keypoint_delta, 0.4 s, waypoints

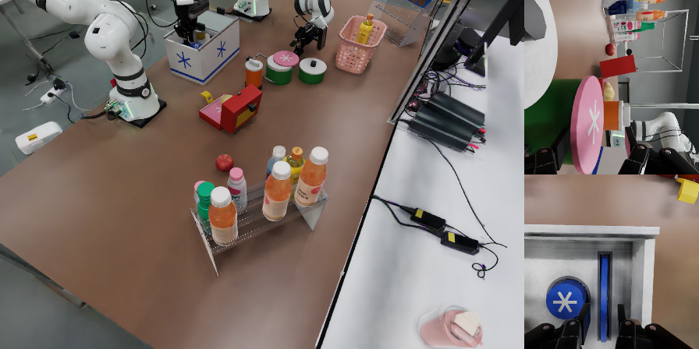R -293 700 1240, -1 100 -2, -44 -2 -90, 31. L 186 765 1308, -58 17 -80, -10 -99 -13, 62. Camera 877, 4 81 59, 100 -5 0

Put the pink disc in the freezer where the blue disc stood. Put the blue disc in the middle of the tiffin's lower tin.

R498521498503500510498502503 L500500500500505500500496499
